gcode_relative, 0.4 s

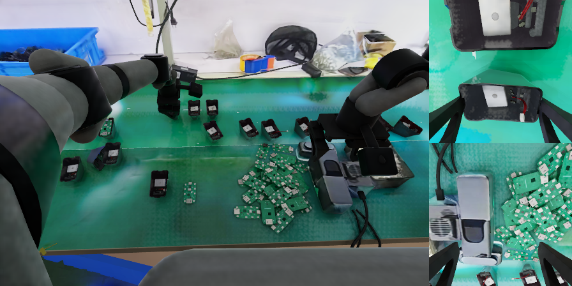R 356 -195 160, 0 -3 -100, 3 100 -3, 78. L 683 207 49, 29 2 -96, -96 -3 -29, 72. Base. Camera 65 58 505, 69 0 -72, 0 -100 -1

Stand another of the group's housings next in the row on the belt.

T1 G91 G1 X0.0 Y0.0 Z0.0 A0.0 B0.0 C0.0 S77.6
T2 G91 G1 X2.1 Y-2.3 Z0.6 A-0.2 B-0.4 C-0.5 S86.5
